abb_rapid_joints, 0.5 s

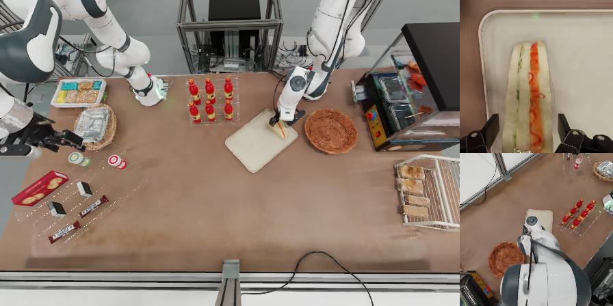R joints -10 -5 -36 -163 -22 157 -66, 251 -251 73, -7 -5 -100, 64 -77 0, 72. Camera 843 -492 1067, -37 -3 -93, 0 100 -3
MoveAbsJ [-10.1,-5.0,-36.0,-162.8,-21.8,156.9,-66.1], vmax, fine, tool0;
g_MoveTo 72.4;

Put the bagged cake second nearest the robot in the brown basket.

MoveAbsJ [-10.6,-22.5,-30.1,-160.5,-21.6,136.5,-55.4], vmax, fine, tool0;
g_MoveTo 72.8;
